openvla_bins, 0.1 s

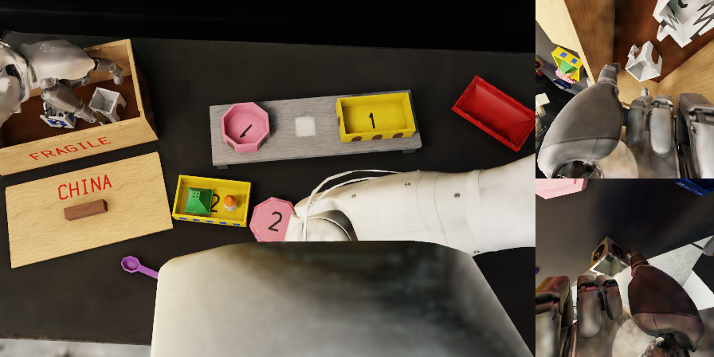R 4 206 714, -1 30 95, 95 -30 10, 44, tips -58 -64 202, -56 -119 202, -28 -75 100, -8 -78 93, 10 -86 82. L -297 -145 792, 23 35 91, 27 -92 28, 64, tips -54 60 198, -54 136 199, -26 77 97, -6 79 93, 13 86 84. Camera 783, 0 -30 -96

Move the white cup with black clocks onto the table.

128 128 128 128 128 128 0 128 128 128 128 128 128 128 128 128 128 128 128 128 128 128 128 128 128 128 128 128 171 128 128 128 128 128 128 128 128 128 128 128 128 128 128 128
